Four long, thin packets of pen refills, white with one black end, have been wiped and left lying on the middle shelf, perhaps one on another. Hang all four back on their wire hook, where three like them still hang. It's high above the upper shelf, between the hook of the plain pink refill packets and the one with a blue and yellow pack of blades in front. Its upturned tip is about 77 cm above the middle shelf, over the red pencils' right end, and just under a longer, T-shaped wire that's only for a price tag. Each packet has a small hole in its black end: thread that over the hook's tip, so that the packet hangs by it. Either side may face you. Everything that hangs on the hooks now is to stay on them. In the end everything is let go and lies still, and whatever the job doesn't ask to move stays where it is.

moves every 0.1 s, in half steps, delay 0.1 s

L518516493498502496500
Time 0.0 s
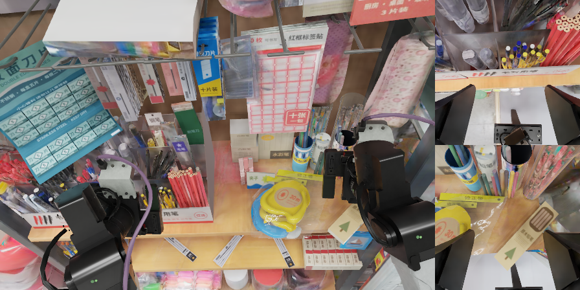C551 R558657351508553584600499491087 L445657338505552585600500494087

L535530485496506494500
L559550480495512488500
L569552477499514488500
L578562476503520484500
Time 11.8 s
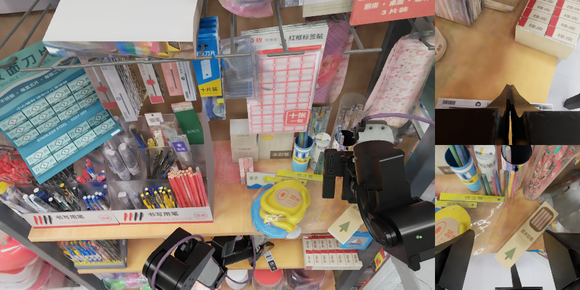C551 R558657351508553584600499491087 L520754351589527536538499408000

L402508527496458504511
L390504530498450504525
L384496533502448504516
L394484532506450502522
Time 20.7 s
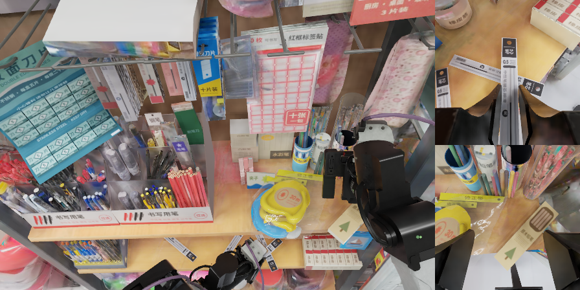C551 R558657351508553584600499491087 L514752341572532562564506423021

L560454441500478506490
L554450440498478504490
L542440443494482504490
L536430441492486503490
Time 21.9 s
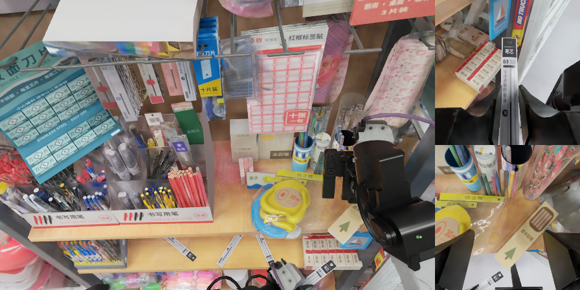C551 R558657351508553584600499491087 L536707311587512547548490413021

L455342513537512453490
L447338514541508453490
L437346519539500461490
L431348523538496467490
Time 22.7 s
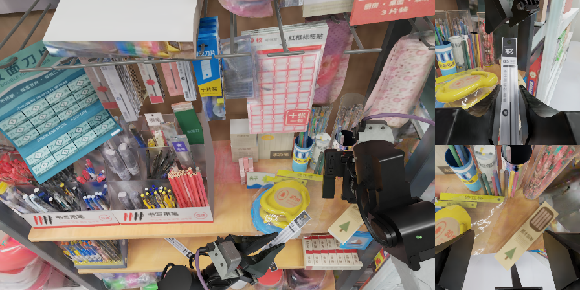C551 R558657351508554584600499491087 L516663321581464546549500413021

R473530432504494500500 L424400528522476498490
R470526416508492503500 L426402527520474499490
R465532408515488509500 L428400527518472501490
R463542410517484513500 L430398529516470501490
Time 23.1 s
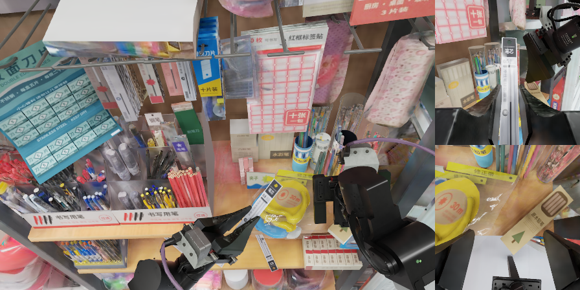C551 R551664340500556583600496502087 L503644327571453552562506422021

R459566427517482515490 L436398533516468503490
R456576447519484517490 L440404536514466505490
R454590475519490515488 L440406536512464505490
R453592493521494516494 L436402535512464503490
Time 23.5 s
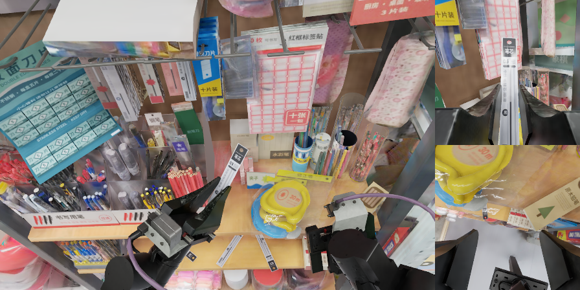C551 R543679325482552584597498522077 L491625332558445559576512436021

R451598512521502515491 L434398531514462501490
R447594518523502514494 L434396529514462501490
R447590522523504516491 L442408526510466501490
R447590522523504516495 L446418526508468501490
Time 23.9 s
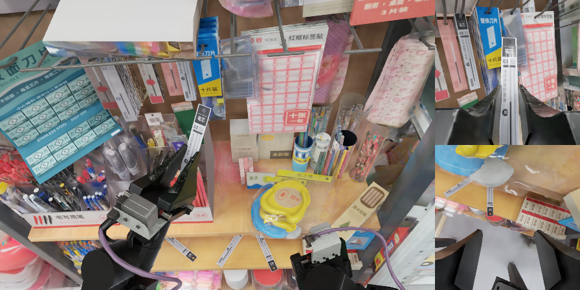C551 R536701324476548584595495530066 L480605336543436564588515455021

R450594524521506515492 L456440523504474502490
R450596524519504513495 L463454521502478502490
R454598527517506511491 L479480518498488502490
R454602529515504509494 L491498513494494502490
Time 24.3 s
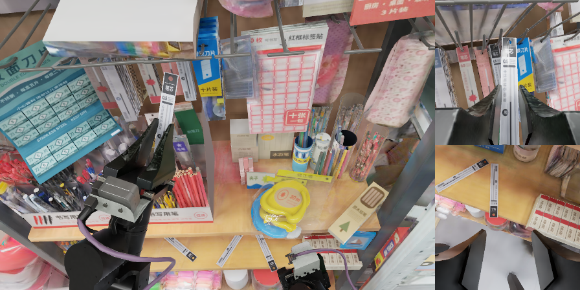C551 R529724325476545586595492531056 L472592339533431565594517470021

R454594531511500509491 L496500500498498498490
R454582531507498514494 L495490486504500496490
R452552536507496520500 L493490486504498496490
R450534536506494524500 L493490488504498496490
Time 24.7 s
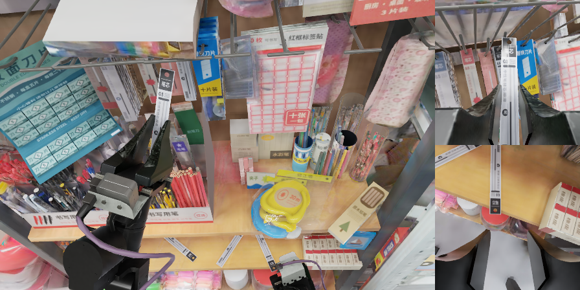C551 R526745328478546586594487531046 L471591340533432565594518472021

R452516536506492524500 L493490488504498496490
R455506537506492522500 L493490488504498496490
R459498537505492520500 L493490488504498496490
R463498537505492518500 L493490488504498496490
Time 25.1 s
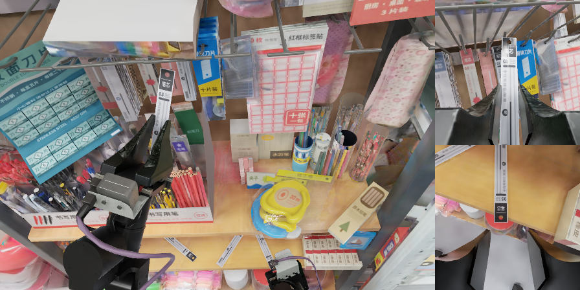C551 R522752333476546585595492531046 L471591340533432565594518471021

R465496541505494516500 L491490489504498496490
R467492545505494516500 L491490489504498496490
R466486551507494516500 L491490489504498496490
R460476557509492517500 L493492490
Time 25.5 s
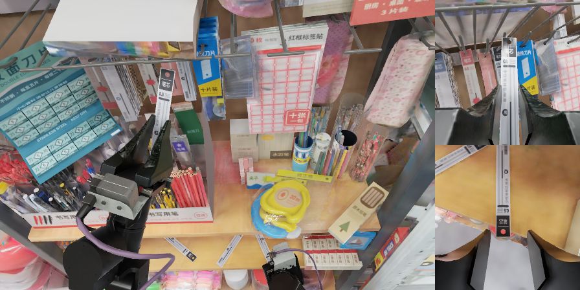C551 R521755339474546585595495531046 L471591339533431565594518471021

R459470545509492515500 L493492490
R460464531511492515500 L491492491
R473470516509494509500 L491494491
R487484509504500504500 L491494491
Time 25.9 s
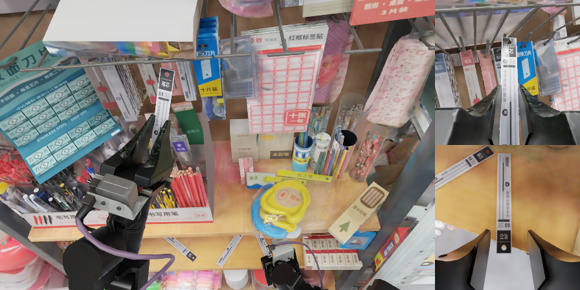C551 R518755343472544585595499532046 L471591339533431564594518471021

R490488507 L493494490
R490488507 L493494490
R493488509 L491494491
R493488509 L491494493
R493488509 L491494491
R493488509 L493494490
R493488509 L493494490
R495488508 L493494490
R496492506 L493494492
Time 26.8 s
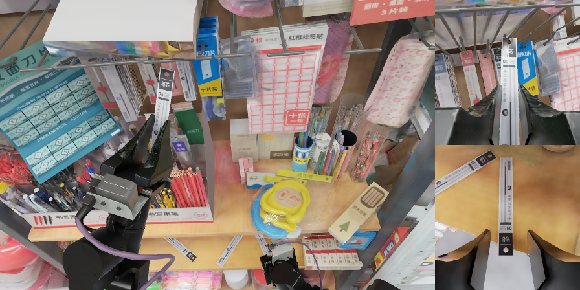C551 R518754344471543586595500532046 L471591339533431564594518471021

R500496502 L491494493
L491494493
L491494493
L493494490
R495508514 L496482500
R486518525500498500500 L499468510504498500490
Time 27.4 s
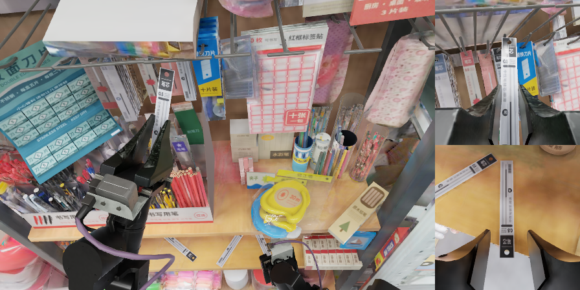C551 R517754344471543586595500532046 L471591339533431564594518471021

R489532521498498496500 L499460518506496500490
R493534513498496496500 L500466528
R498534498496494496500 L498484526
R501540492494492496500 L497492516
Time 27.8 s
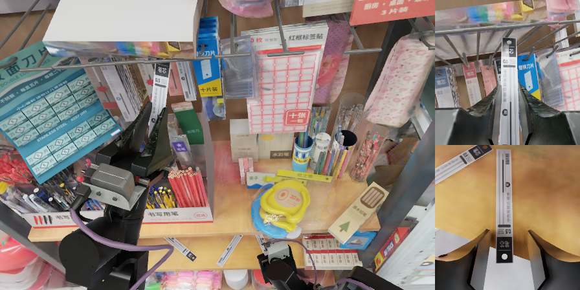C551 R517760346474547584595496531046 L472585340532428562594518472021

R509548483489492493500 L496502506
R518562475485492487500 L496506500
R526564470481492483500 L496506500
R530564466478492480500 L496506500
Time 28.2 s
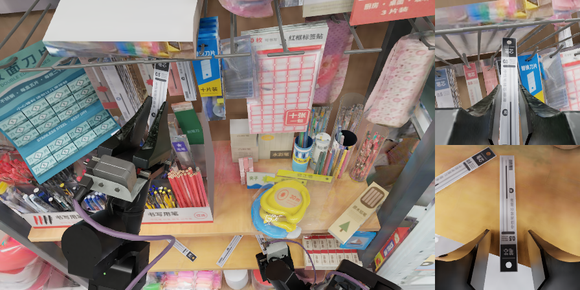C551 R515760348473543586595498531046 L472584343532429563594519473021

R532562466478492480494 L498506500
R532560466478492480494 L498508502
R532558468480494479478 L498508502
R532558468480494479481 L498508502
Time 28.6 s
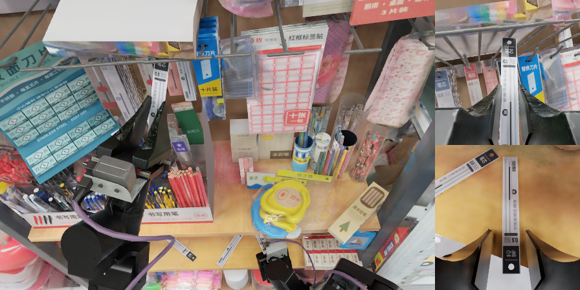C551 R515760347471543585595500532037 L471584342532429562595519473021

R532554472482496479476 L498508502
R530552474485496481487 L498508502
R526546478487496483489 L498506502
R523538482489498487490 L498504500
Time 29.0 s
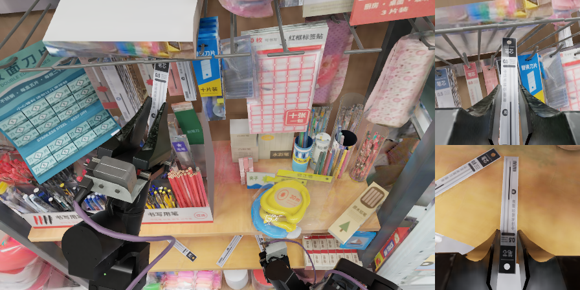C551 R514760347470543585594500533021 L471585343532429562594519473021

R517518489493498490490
R510498497498498494490
R511480491500500496490
R511464487502502498490
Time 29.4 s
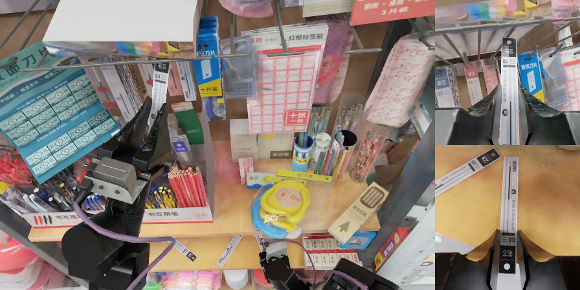C551 R515760347470543585594499533021 L471585342532429562594519473021

R513462483
R518474477
R520496478495502492490
R519508483493502492490
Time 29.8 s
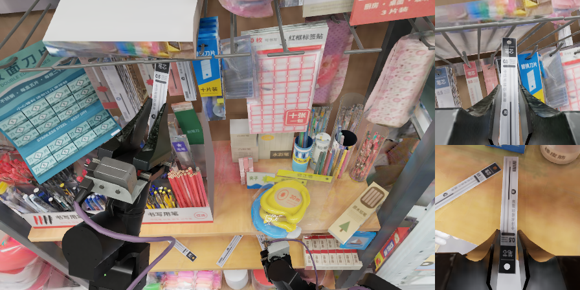C551 R515752346470540587595500533021 L471585342532429563594519473021

R513516487494500494490
R503510492496498500490
R502506494
R502504494
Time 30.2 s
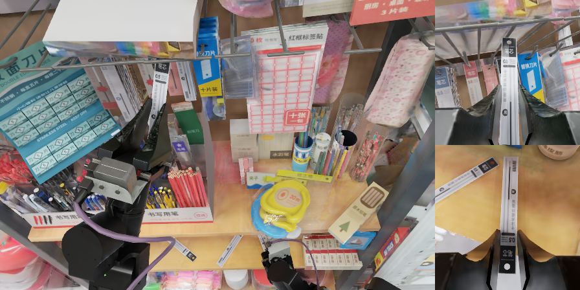C551 R516753345472542586595498532021 L471585342532429563594519473021

R500504494
R502504494
R500504494
R500504494
R502504494
R500504494
R502504494
R502504494
R500504494
R500504494
R502504494
R502504494 L502500506
R500504494 L505502512498500500490
R500504494 L510510527494502500490
R502504494 L517518541490504503490
R500504494 L517522547490502503490
R500504494 L517522547490504503490
R500504494 L515520541490502503490
R502504494 L511516535492502503490
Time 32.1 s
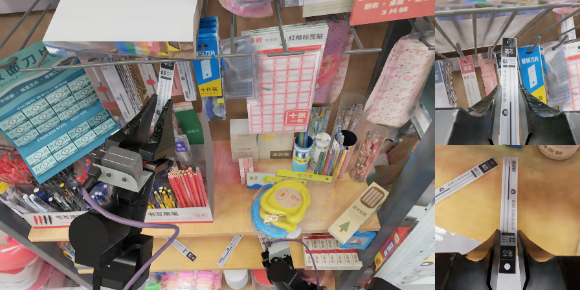C551 R516753345472542586595498532021 L473588347532432565594518472021

R502504494 L510512525
R500504494 L507508518
R500504494 L502504506498500500490
R502504494 L498502498500498500490
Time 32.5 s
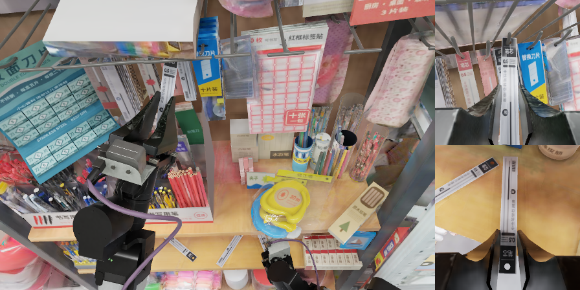C551 R516753345472542586595498532021 L473589349533433566594518472021

R502504494
R500504494
R500504494 L502504506
R502504494 L502504506
R502504494 L502504506
R500504494 L500504506
R500504494 L500504504
R502504494 L500504504
R502504494 L500504506
R500504494 L500504506
R500504494 L500504506
R502504494 L500504504
R502504494 L500504506
R496504476498488496490 L501510520
R491504457497480492490 L501516536496496500490
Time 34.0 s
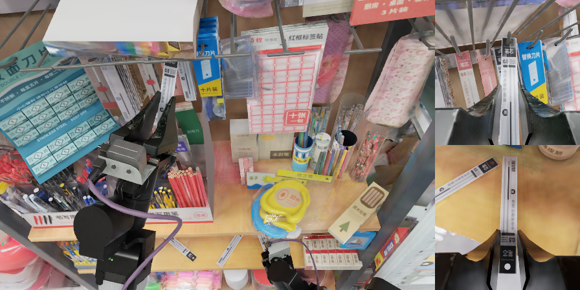C551 R516753345471542586595498532021 L473589350533433566594518472021

R481504435495466486490 L501520542504496500490
R480508425493458482490 L503518544512496497490
R478508423491452481490 L504520550518496497490
R475506426490450479490 L506516550522498496490
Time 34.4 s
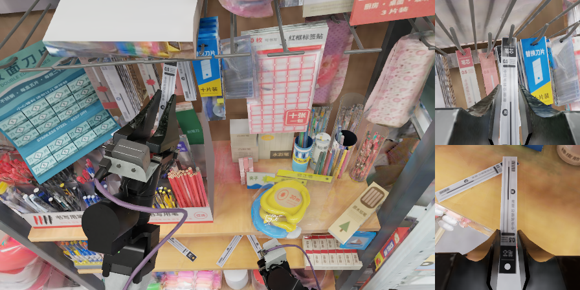C551 R511749338460541582589497545021 L473591353531429564595518474021

R471500426489446481490 L506516554522498496490
R467492428487444483490 L506514556522498496490
R463470431485442487490 L505512542516498499490
R457450429483438491490 L504508528508500499490
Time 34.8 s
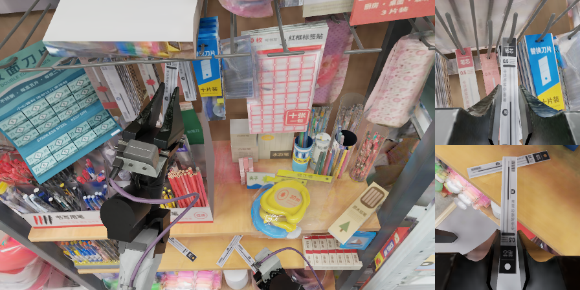C551 R507747329446547569577494564021 L473592359528421554596518478021

R465428426483436489490 L503508518500500500515
R476418422483436487490 L505510516496500502515
R497402426489442483490 L498520500496500502512
R513394433494446478490 L493528484
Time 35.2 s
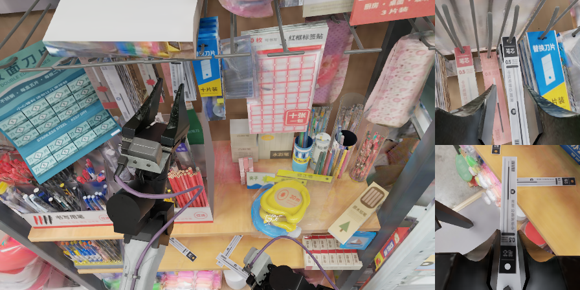C551 R500731321429550551557497582021 L473593362527419553596518479034

R530392444504454474490 L493534456492502505500
R541392453512460473490 L495526426493504509500
R551394460520462474490 L519520424489510521500
R554392466528464476490 L542526445483514535500
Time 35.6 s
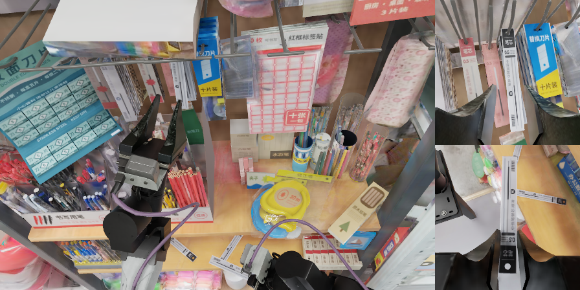C551 R502708316424551540540489591021 L471597354529420553596520479034

R552390474532462478490 L562542473475518546500
R549390482537462481490 L571552487472520552500
R540392495535460483490 L571560483472522554506
R528394504531458484490 L570558465476522554506
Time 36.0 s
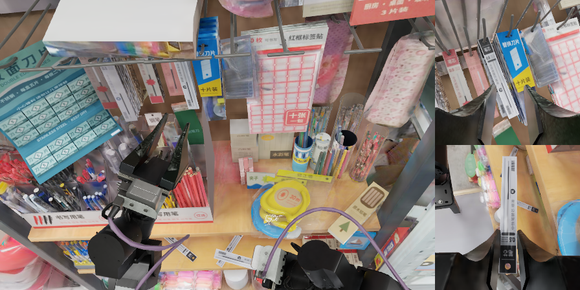C551 R509685315421547539527470591021 L477600345546430555589535470035

R513394515527456486490 L565558451480524554507
R499400520523454488490 L560560445482526553500
R493418517519454491490 L552566448482526553506
R489426511520456495490 L552574448480526554500
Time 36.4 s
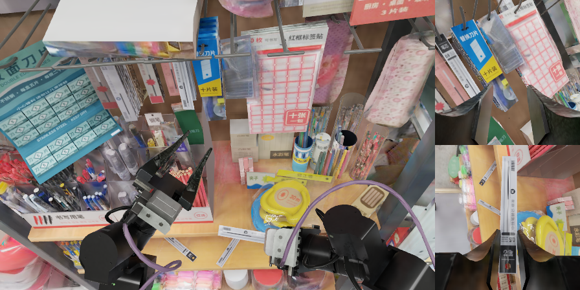C551 R513663322419544538516453587021 L485607338567448554574552457043

R486444501518460495490 L550582446480528554506
R484456497516464495490 L546584444480530552500
R489474487510472497490 L538590449480532552506
R491492485504480500490 L536594449480534552500
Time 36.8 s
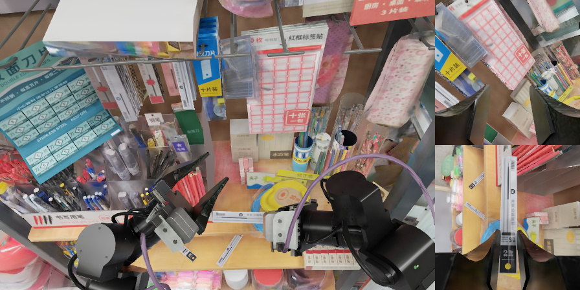C551 R512653327415542532504444583021 L492616331583471547554563444049

R498502494502490498490 L537600453478538550506
R500500506506500500490 L535604457475540548500
R501498508 L533608459473542546500
R500498506 L529606458475544542500
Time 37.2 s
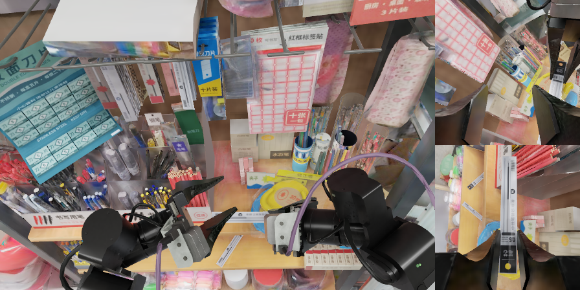C551 R512652326415543531501442582021 L495628325593494536530567432055

R498498506 L523596462479542536500
R498498504 L519588464480540532500
R498498504 L516570471484536523500
R498498502 L514558475487530517500
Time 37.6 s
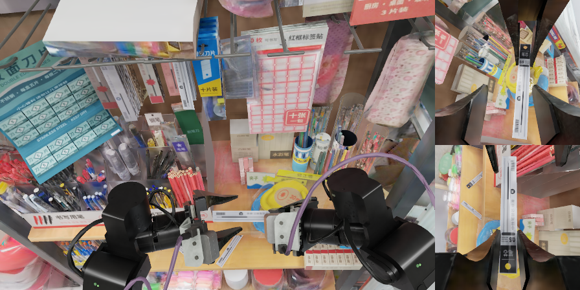C551 R512652327415543532501442582021 L498641323597513521509563423055

R498498502 L510536475491524511500
R498498502 L506518473496518504500
R498498502 L501504488502506504500
R498498502 L496496502508498503500
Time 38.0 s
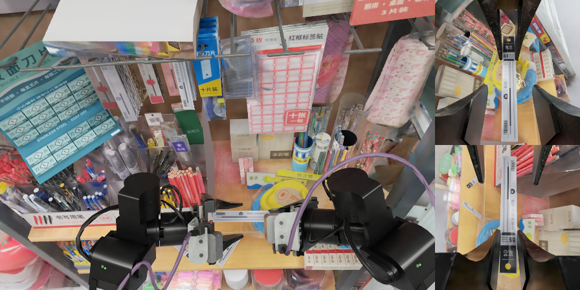C551 R512652327415543532501442582021 L499648322597521512497559419055

R498498502 L496496502508496503500
R498498502 L498496502506498504500
R496498502 L500494498506500502500
R496498502 L500494496
